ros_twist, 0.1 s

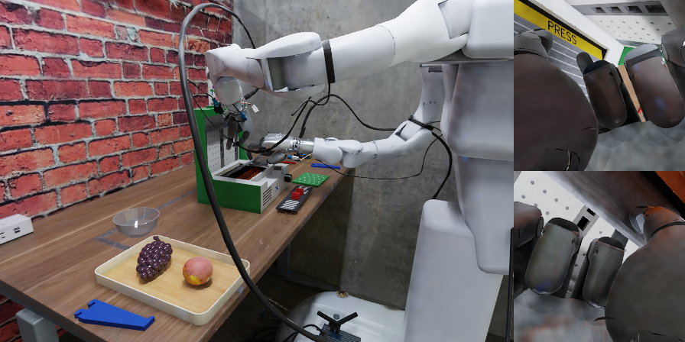R 564 23 136, 74 23 -64, -64 -5 -76, 5, tips -13 -149 241, -13 -161 241, -3 -137 150, 18 -140 143, 34 -152 127. L 609 87 199, 58 -3 -82, 6 -100 8, 28, tips -45 147 237, -45 184 237, -19 146 142, 0 150 132, 19 159 122. Camera 42 970 418, 45 -85 -28, -88 -47 0

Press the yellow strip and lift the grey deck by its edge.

right_twist: {linear: {x: -0.061, y: -0.004, z: 0.081}, angular: {x: 0.00, y: 0.00, z: 0.00}}
right_gripper: {position: 0.000}
right_thumb: {thumb_x: 0.000, thumb_y: 0.000, thumb_z: 0.000}
right_index: {index_x: 0.000, index_y: 0.000, index_z: 0.000}
right_middle: {middle_x: 0.000, middle_y: 0.000, middle_z: 0.000}
right_ring: {ring_x: 0.000, ring_y: 0.000, ring_z: 0.000}
right_little: {little_x: 0.000, little_y: 0.000, little_z: 0.000}
left_twist: {linear: {x: 0.000, y: 0.000, z: 0.000}, angular: {x: 0.01, y: 0.02, z: 0.00}}
left_gripper: {position: 0.028}
left_thumb: {thumb_x: 0.000, thumb_y: 0.000, thumb_z: 0.000}
left_index: {index_x: 0.000, index_y: 0.000, index_z: 0.000}
left_middle: {middle_x: 0.000, middle_y: 0.000, middle_z: 0.000}
left_ring: {ring_x: 0.000, ring_y: 0.000, ring_z: 0.000}
left_little: {little_x: 0.000, little_y: 0.000, little_z: 0.000}
